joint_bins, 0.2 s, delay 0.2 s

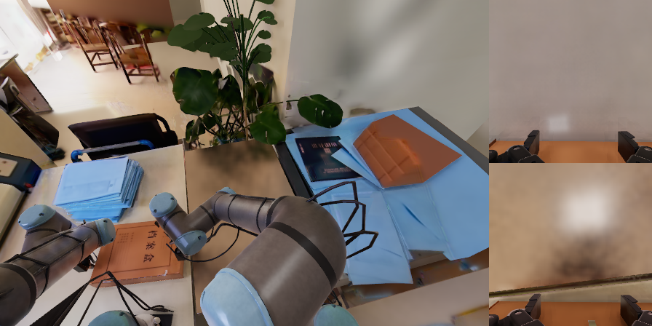R joints 133 -71 114 -133 -90 -52, 297 173 36, 0 0 -100, -100 -8 0, 88. L joints 111 -93 141 -136 -94 107, 269 508 34, 0 -7 -100, 100 8 -1, 87. Camera -54 -67 898, 67 0 -74, -2 -100 -2

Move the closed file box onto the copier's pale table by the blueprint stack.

132 132 122 130 128 132 255 134 132 124 129 128 134 254
